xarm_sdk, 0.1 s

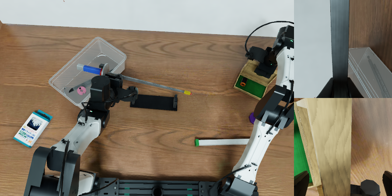R 533 -462 81, 28 -17 -95, 83 -45 32, 79. L 397 168 171, 87 -23 -44, -43 9 -90, 14. Camera -23 57 933, 41 0 -91, 4 -100 2
right.set_servo_cartesian([533.0, -462.4, 80.7, 161.1, 0.8, 61.3])
right.set_gripper_position(731)
left.set_servo_cartesian([397.0, 168.4, 170.6, -116.2, -1.3, -104.3])
left.set_gripper_position(128)

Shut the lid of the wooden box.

right.set_servo_cartesian([533.8, -461.2, 78.0, 161.4, 0.2, 61.5])
right.set_gripper_position(738)
left.set_servo_cartesian([396.5, 166.3, 170.5, -116.2, -1.6, -104.8])
left.set_gripper_position(0)
